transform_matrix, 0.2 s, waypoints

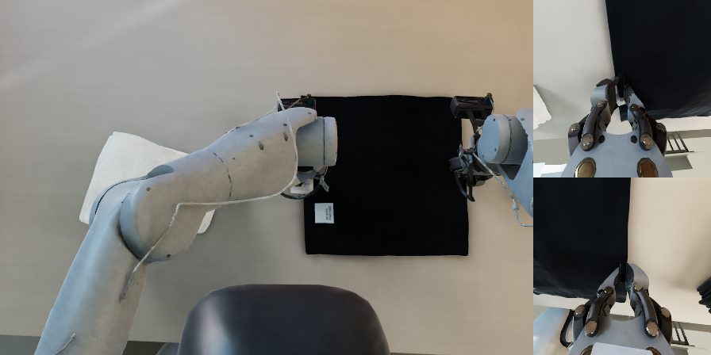R 433 -359 20, -2 7 -100, 4 -100 -7, 9. L 419 -58 19, -1 -7 -100, 6 -100 7, 9. Camera 189 7 1271, 17 1 -99, 5 -100 0
right matrix: 0.999 0.043 -0.023 0.433 0.044 -0.997 0.071 -0.359 -0.020 -0.072 -0.997 0.020; gripper: 0.009
left matrix: 0.998 0.058 -0.007 0.419 0.058 -0.996 -0.068 -0.058 -0.011 0.068 -0.998 0.019; gripper: 0.009

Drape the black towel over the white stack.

right matrix: 0.999 0.054 -0.002 0.435 0.054 -0.994 0.100 -0.338 0.003 -0.100 -0.995 0.064; gripper: 0.000
left matrix: 0.999 0.051 0.001 0.421 0.051 -0.997 -0.063 -0.053 -0.002 0.063 -0.998 0.062; gripper: 0.000
